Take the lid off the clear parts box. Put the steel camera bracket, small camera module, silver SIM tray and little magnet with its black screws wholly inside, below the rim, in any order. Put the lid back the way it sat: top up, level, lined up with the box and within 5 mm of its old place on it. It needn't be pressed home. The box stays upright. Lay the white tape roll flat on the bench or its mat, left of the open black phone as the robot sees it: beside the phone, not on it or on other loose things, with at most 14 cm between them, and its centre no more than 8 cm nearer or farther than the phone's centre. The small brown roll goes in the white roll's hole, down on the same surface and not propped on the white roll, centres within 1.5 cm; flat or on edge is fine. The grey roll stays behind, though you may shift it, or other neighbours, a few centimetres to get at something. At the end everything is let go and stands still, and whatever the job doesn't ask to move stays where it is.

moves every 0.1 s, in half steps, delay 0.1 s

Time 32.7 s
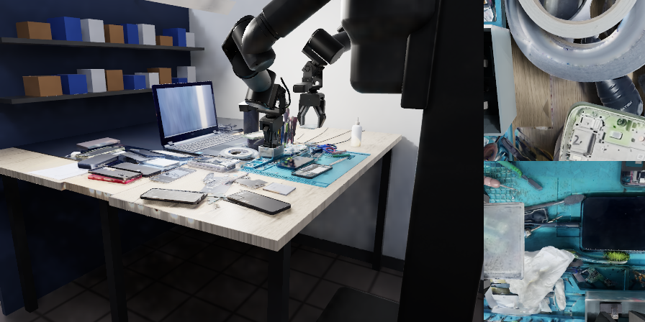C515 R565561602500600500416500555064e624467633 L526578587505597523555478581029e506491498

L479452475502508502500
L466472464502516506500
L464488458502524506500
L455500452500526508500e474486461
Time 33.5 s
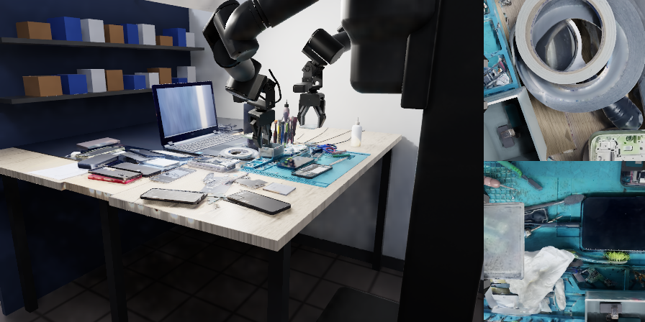C515 R565561602500600500416500555064e624467633 L516572572506597524577480561029e495484484

L459500454500524508500
L457500454500524508500
L459500452502526508500
L457500452502526508500e486486463
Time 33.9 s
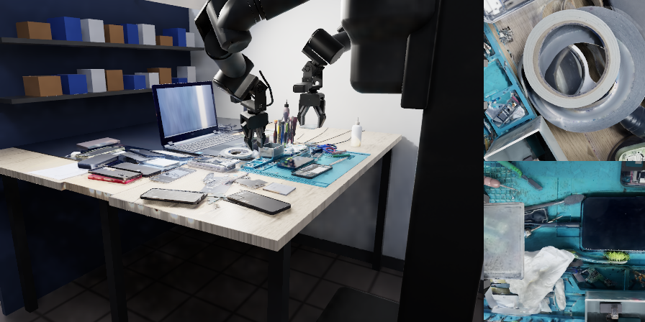C515 R565561602500600500416500555064e624467633 L509572563505597524588484544029e491480479

L461500452500524508500e488488463
L465500456502522506500
L465500454502526506500
L459500452500526508500
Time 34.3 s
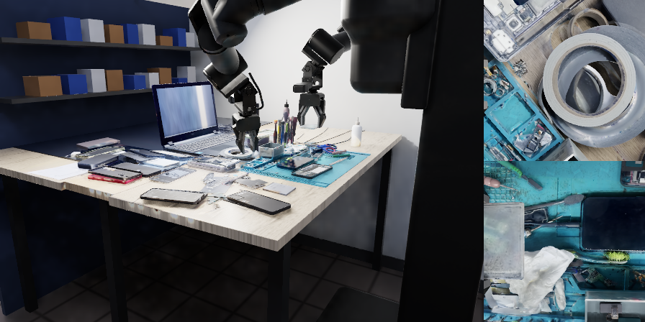C515 R565561602500600500416500555064e624467633 L502573553505597525596488526029e488476472

L459500452500526508500
L461502452502528508500
L461506450502528508500
L465512454500526506500
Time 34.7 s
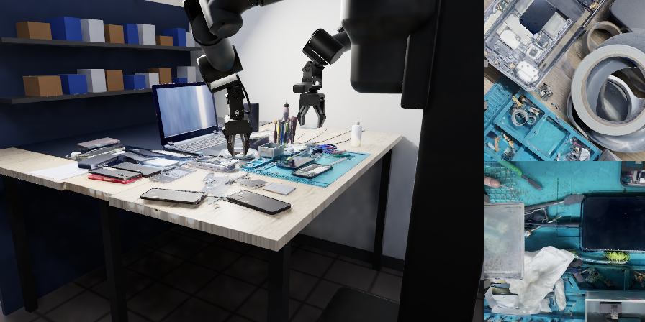C515 R565561602500600500416500555064e624467633 L495574544505597525600493506029e486472466

L470514460500520506500
L478510473500512504500e503502474
L485510477500512502500e503506478
L491514482502512502500
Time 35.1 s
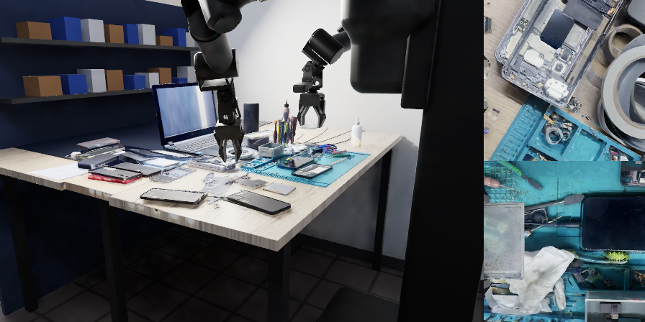C515 R565561602500600500416500555064e624467633 L489577537505597525600497492029e485470461

L491514480502510502500
L493512482500508500500
L493510486500506502500
L490506493500504502500
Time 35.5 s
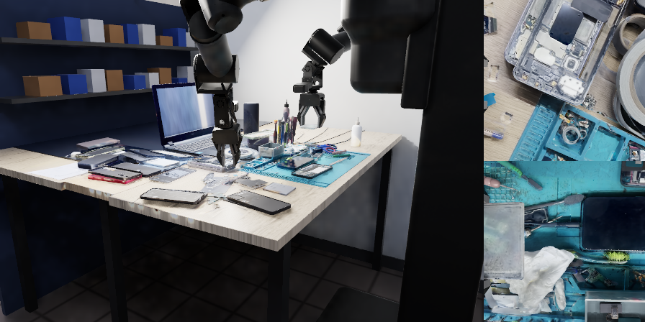C515 R565561602500600500416500555064e624467633 L488579534506597525599498484029e486471459

L492504494
L492504494500504502500
L492504492
L491506490500504502500
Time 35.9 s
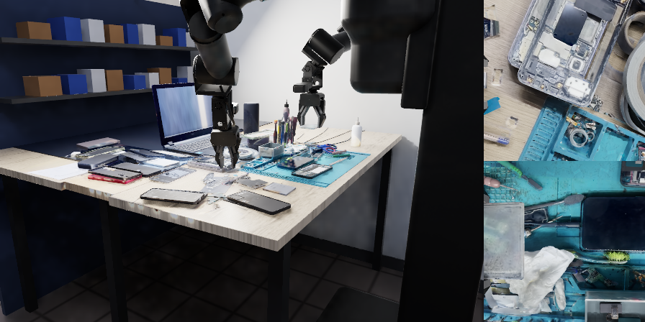C515 R565561602500600500416500555064e624467633 L487581533505597525598499481029e486471458

L492502494
L496500498
L496498500
L496498500
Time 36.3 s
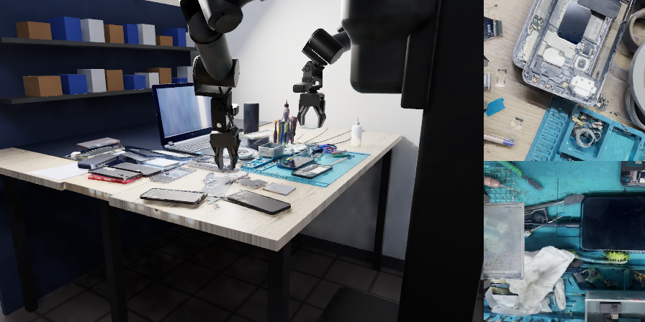C515 R565561602500600500416500555064e624467633 L486581532505597525598500480029e486471458

L496498500
L496498500
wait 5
L500504502
L500508506
L502512508
L506508506
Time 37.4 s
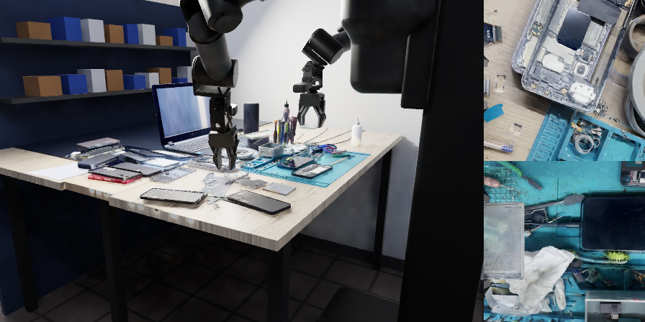C515 R565561602500600500416500555064e624467633 L485582533505597525598501480029e486471458

L504510504
L502512504
L504514504
L506516502
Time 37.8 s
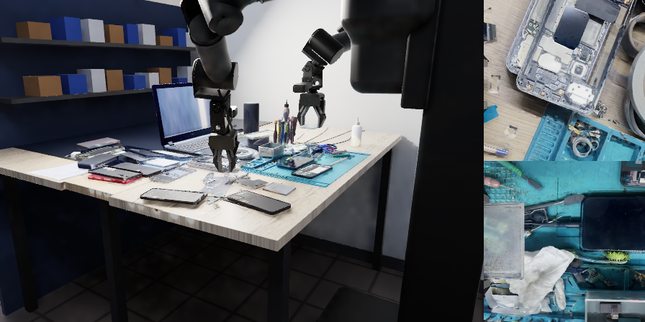C515 R565561602500600500416500555064e624467633 L485583533505597525598500480029e486472460

L506516500
L504512500
L504510500
L504510500
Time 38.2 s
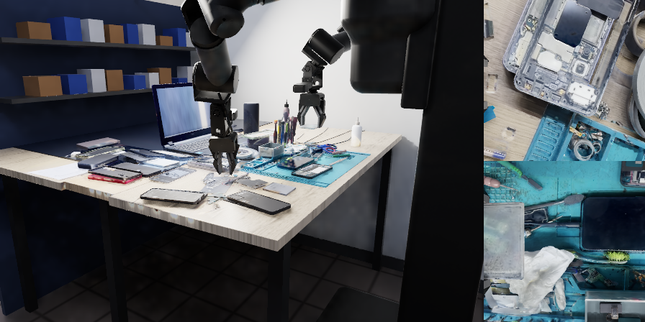C515 R565561602500600500416500555064e624467633 L485586534505597525598500480029e487473461

L504510500
L504510500
L504508500
L506508500
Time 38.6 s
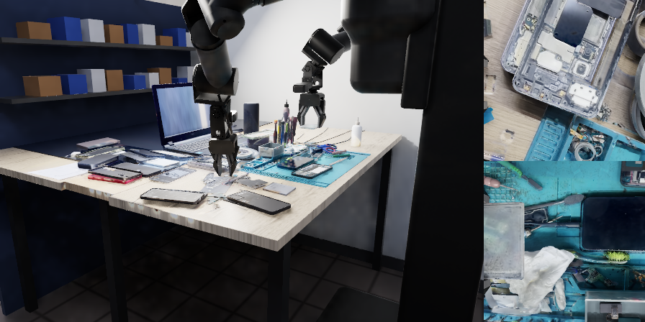C515 R565561602500600500416500555064e624467633 L485587534505597525598500480029e487474461

L504508500
L504508500
L500500500
hold
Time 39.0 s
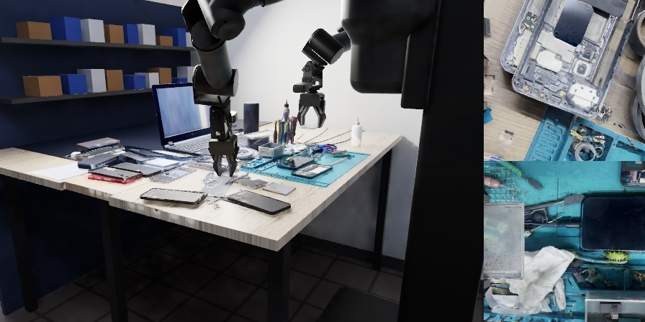C515 R565561602500600500416500555064e624467633 L485588534505597526598500480030e487474461

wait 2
L500500500500500500481
L500500500500500500481
L500502500500500500486
L502502500500500500490
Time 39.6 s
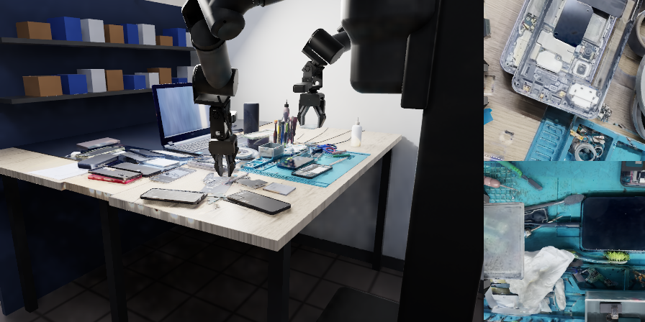C515 R565561602500600500416500555064e624467633 L485587534505597526598500480022e487474461

L502502500500500500490
L502502500500500500490
L502472500
L502442500
L494450506
L490476509
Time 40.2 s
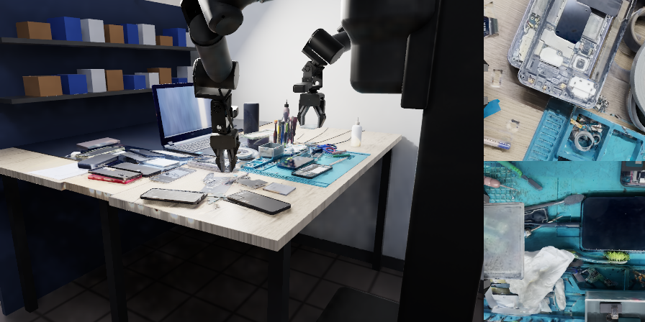C515 R565561602500600500416500555064e624467633 L486582533505597525598500480022e486471460

L498496502
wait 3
L515480523500484496490
L535462546498468492490
L546454565499464490490
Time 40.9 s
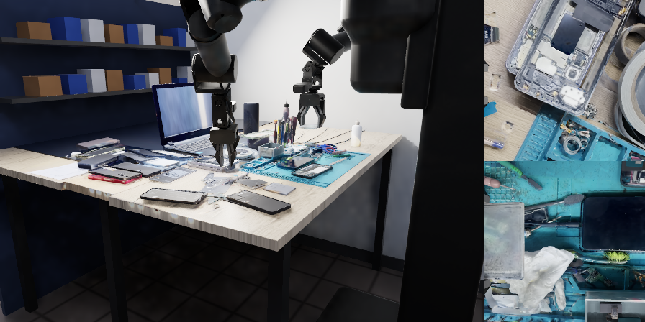C515 R565561602500600500416500555064e624467633 L487578536504597525599498489022e486471460

L548456563499464490490
L539466552500468492490
L537474546500474492490e511530521
L535484544500474492490e515534523
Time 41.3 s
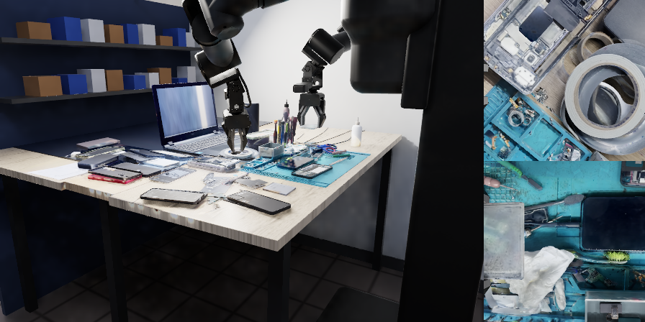C515 R565561602500600500416500555064e624467633 L495569547503597525599493514022e487474466

L539492548499472490490
L541502548497474490490
L539506548498474492490
L541508546500474492490
